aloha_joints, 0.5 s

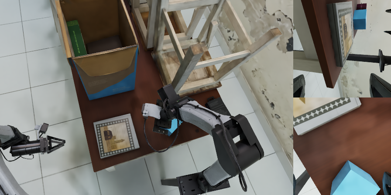R joints 18 101 51 -29 -14 -52, 293 -173 183, 11 28 -95, 95 -32 1, 98. L joints 23 157 74 -55 63 55, 282 269 71, 4 -95 -31, -7 -31 95, 76. Camera 61 5 1075, 36 -16 -92, -19 -98 10
[0.402, 2.737, 1.294, -0.953, 1.097, 0.966, 0.77, 0.310, 1.765, 0.895, -0.503, -0.237, -0.908, 1.00]

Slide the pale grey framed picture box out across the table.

[0.357, 3.116, 1.640, -1.430, 1.217, 1.341, 0.77, 0.401, 2.028, 0.980, -0.381, -0.282, -1.088, 1.00]
